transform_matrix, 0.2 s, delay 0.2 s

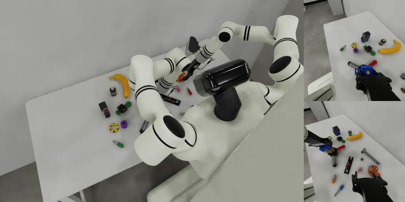R 407 -184 148, 27 32 -91, 77 -64 0, 61. L 337 68 131, 16 33 -93, 90 -44 0, 48. Camera -176 348 1035, 48 -27 -83, -49 -87 0
right matrix: 0.576 0.771 0.270 0.407 0.701 -0.637 0.322 -0.184 0.420 0.004 -0.907 0.148; gripper: 0.061
left matrix: 0.405 0.899 0.163 0.337 0.837 -0.437 0.328 0.068 0.366 0.004 -0.930 0.131; gripper: 0.048

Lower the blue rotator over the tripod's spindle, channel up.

right matrix: 0.576 0.771 0.270 0.408 0.701 -0.637 0.322 -0.184 0.420 0.004 -0.907 0.147
left matrix: 0.473 0.859 0.194 0.336 0.799 -0.511 0.316 0.066 0.370 0.005 -0.929 0.133; gripper: 0.003
